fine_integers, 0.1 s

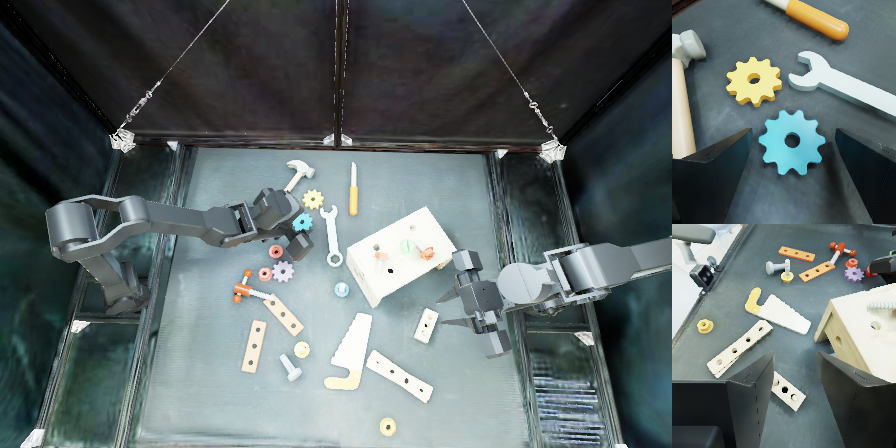R -53 -210 185, -15 69 -70, 98 21 0, 33. L 193 81 21, 40 -54 -74, -81 -59 0, 66. Camera -158 2 889, 37 -1 -93, 0 -100 1
-5341,-21033,18475,-15447,-19039,-6419,3306,19295,8116,2066,23719,-12033,9221,6624

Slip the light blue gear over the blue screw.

-5350,-21027,18463,-15453,-19052,-6408,3356,19295,8134,1676,23726,-12059,9225,6429
